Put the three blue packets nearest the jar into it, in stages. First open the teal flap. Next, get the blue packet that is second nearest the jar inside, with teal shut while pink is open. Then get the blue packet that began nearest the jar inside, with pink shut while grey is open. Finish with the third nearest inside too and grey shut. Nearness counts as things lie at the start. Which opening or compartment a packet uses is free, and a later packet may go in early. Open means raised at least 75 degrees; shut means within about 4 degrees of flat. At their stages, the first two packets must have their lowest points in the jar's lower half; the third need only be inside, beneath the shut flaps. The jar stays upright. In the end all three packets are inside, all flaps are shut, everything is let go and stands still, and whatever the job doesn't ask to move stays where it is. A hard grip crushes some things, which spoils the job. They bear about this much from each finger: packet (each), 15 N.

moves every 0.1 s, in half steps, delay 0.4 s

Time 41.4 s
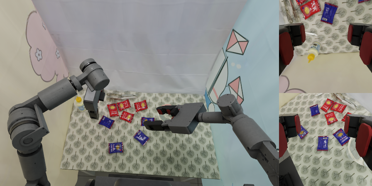C561 R519747342437572530561523576106e589625257 L439752361488599508481506402106e405643300

R480518499496510506500
R482520499496510506500
R482522499496508506500
R482522499496508506500
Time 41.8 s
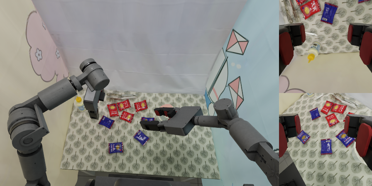C561 R515749342436570533566528570106e588625257 L439752361488599508481506402106e405643300

R482522499496508506500
R484522499496508504500
R486522499496508504500
R486524499496506504500
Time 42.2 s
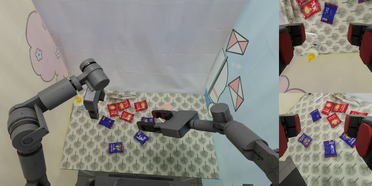C561 R511754342435568535569533565106e589626260 L439752361488599508481506402106e405643300

R486524499496506504500
R486524499498506504500
R486524499498506504500
R488526499496504504500
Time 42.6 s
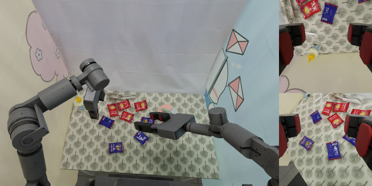C561 R508758342435566537571537560106e590628265 L439752361488599508481506402106e405643300

R490526497498502504500
R490526497498502504500
R490526499498504504500
R492526497
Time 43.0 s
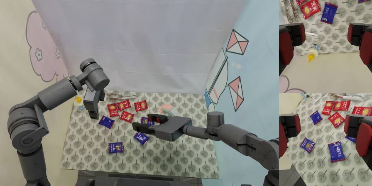C561 R505763342434565538572540556106e590631270 L439752361488599508481506402106e405643300

R494524496498502502500
R494526496
R494528494500502502500
R496528494500502504500e508528534
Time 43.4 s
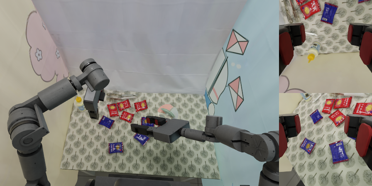C561 R503769341433563539572543554106e588635275 L439752361488599508481506402106e405643300

R496526494e514528533
R498526496
R500528494500498502500
R500528492502498504500
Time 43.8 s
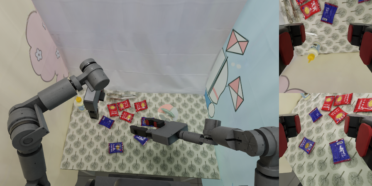C561 R501774340433563539572544554106e586639280 L439752361488599508481506402106e405643300

R500528492
R500526492
R503526492504498502500e514532529
R505526490504496502500e520538533
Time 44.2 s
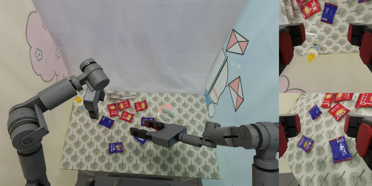C561 R501780339431561539571545554106e587645286 L439752361488599508481506402106e405643300

R505528490504498502500
R505528488
R504516494504498502500
R503518492506496502500e513532521
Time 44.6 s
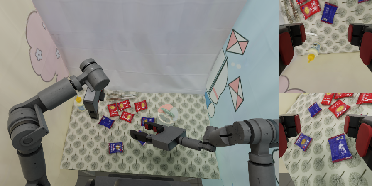C561 R501786337430560539570545556106e587652291 L439752361488599508481506402106e405643300

R507522490506498502500e515538523
R511524487506498500500
R507522488506498500500
R509522489510498501500
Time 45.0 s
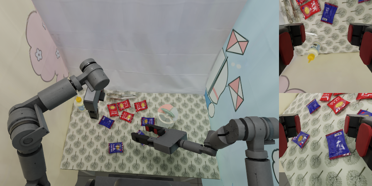C561 R502790335429557540568544559106e588659296 L439752361488599508481506402106e405643300

R511522487512496501500e514558525
R513524485510498501500e517556521
R507516490506500500500
R507512492510498499500
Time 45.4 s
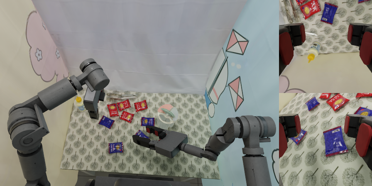C561 R504795333428555542567541562106e589667300 L439752361488599508481506402106e405643300

R509514491514498501500
R509516489512500501500
R509516489508500500500
R509512491510500499500e514548507
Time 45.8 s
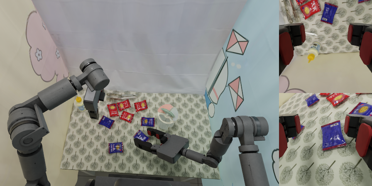C561 R506799331427552545566537565106e590678304 L439752361488599508481506402106e405643300

R507510492512500501500e514556507
R508510494512500501500
R506508494510500499500
R506508494510500499500
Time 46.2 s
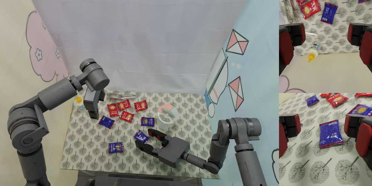C561 R508802329427547549566531569106e591688306 L439752361488599508481506402106e405643300

R506508496510502499500
R506508496512502501500
R504506496512502501500
R504506496510500499500
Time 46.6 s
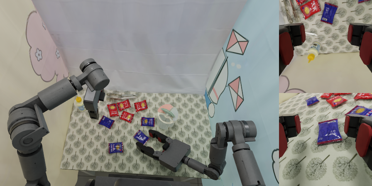C561 R509803327426543552565525571106e592699307 L439752361488599508481506402106e405643300

R504506496508500500500
R504504498506502500500
R502504498506502502500
R502504498508502502500e508536494
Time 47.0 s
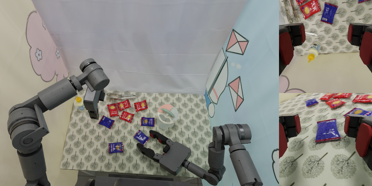C561 R510805326427538557566519572106e592709306 L439752361488599508481506402106e405643300

R502504498510502499500
R504506498512502499500
R502504498512502501500
R502504498510502501500
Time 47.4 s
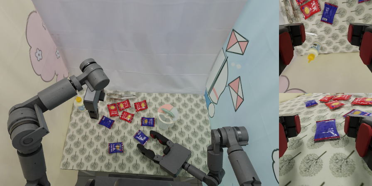C561 R511806326427535559567516573106e592715305 L439752361488599508481506402106e405643300

R502504498510502499500
R502504498508502500500
R502504498512502501500
R500504500516504501500
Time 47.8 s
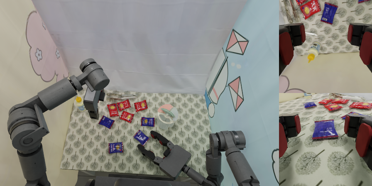C561 R512807326428530563568510573106e593724303 L439752361488599508481506402106e405643300

R500506498516504501500
R500504498510502501500
hold
hold
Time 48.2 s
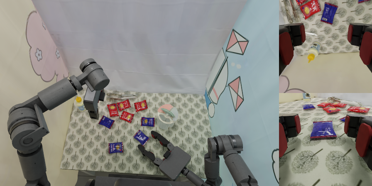C561 R512808326429524567569504572106e592731299 L439752361488599508481506402106e405643300

hold
hold
R498502502500500500483
R498504502500500500483
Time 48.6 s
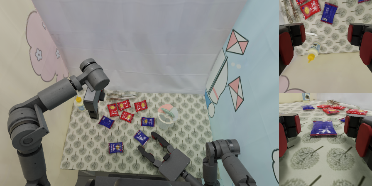C561 R512809325430520569570500571106e592737296 L439752361488599508481506402106e405643300

R498504502500500500508
R498504502
R498504502502500502500
R498504502502500502507
R498504502
R498504502
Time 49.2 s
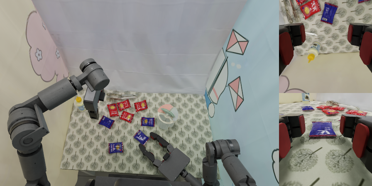C561 R512809326430519569570499571086e592737296 L439752361488599508481506402106e405643300

R498504502500500502506
R498504502
R498504502
R498504502500500500507
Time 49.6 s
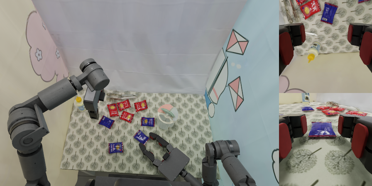C561 R512809327430518569570499571087e591738295 L439752361488599508481506402106e405643300

R496504502502500502500
R496504502
R498504500500500500507
R500504500
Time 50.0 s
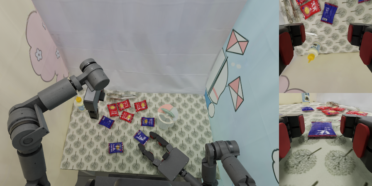C561 R511810327430517569570499571092e591739295 L439752361488599508481506402106e405643300

R500504500
R500504500500500500507
R500504500
R500504500
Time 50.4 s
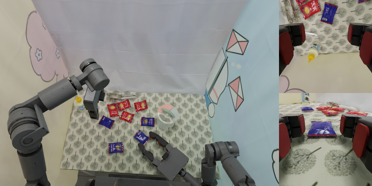C561 R511810327430516569570499571086e591740294 L439752361488599508481506402106e405643300

R500504500500500500507
R500506500
R500504498
R500504498498500500507
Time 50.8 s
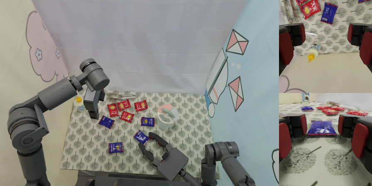C561 R511811328430516569570499571087e591740294 L439752361488599508481506402106e405643300

R500504500
R500504500
R500504500500500502507
R500504500
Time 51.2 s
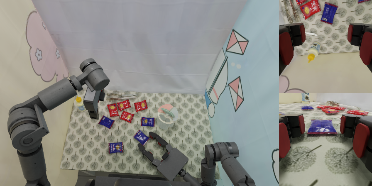C561 R511812327430516569570499571092e591741294 L439752361488599508481506402106e405643300

R500506500
R500504500500500500508
R500504500
R500504500
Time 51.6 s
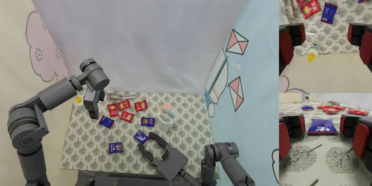C561 R510812327430516569570500571086e591741293 L439752361488599508481506402106e405643300

R500504498
R500504500
R500506500
R500500500
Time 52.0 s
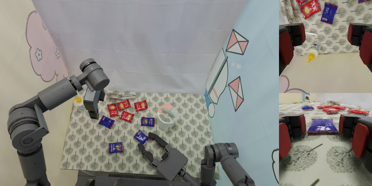C561 R510813327429515569570500571088e591742293 L439752361488599508481506402106e405643300

hold
hold
hold
hold
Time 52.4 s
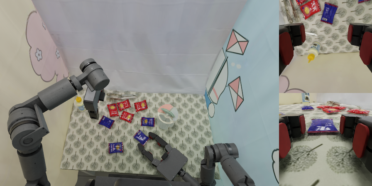C561 R510813328429515569570501571089e591742293 L439752361488599508481506402106e405643300

hold
hold
hold
R500504500500500502493
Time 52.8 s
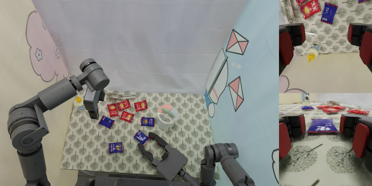C561 R510813328429515569570500571089e591742293 L439752361488599508481506402106e405643300

R500506500498500502495
hold
R500502502500500500492
R500504502500500500495
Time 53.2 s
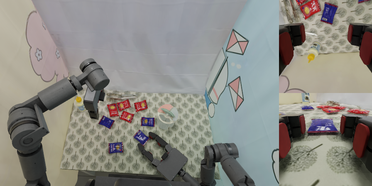C561 R510813328429515569570501571085e591742293 L439752361488599508481506402106e405643300

R502504500498500500492
R502502500498500500492
R500502500500502500492
R500502500500502500492
